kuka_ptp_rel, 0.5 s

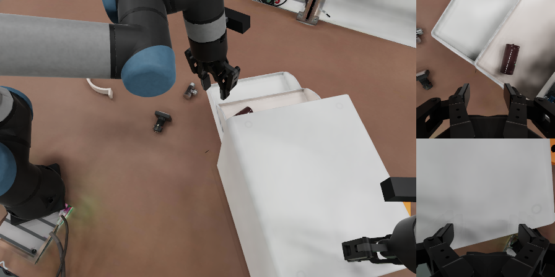R joints -203 -117 117 -88 -90 17, 141 -239 322, -3 -2 -100, 39 -92 1, 85. L joints -189 -86 103 -112 -101 -40, 372 147 267, -9 -18 -98, -27 -94 20, 46. Camera -1 -1 832, 39 18 -90, 41 -91 0

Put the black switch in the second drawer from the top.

L: PTP_REL {A1 -0.06, A2 -1.60, A3 -0.05, A4 2.38, A5 1.37, A6 -1.73}
L: GRIP(46.1)
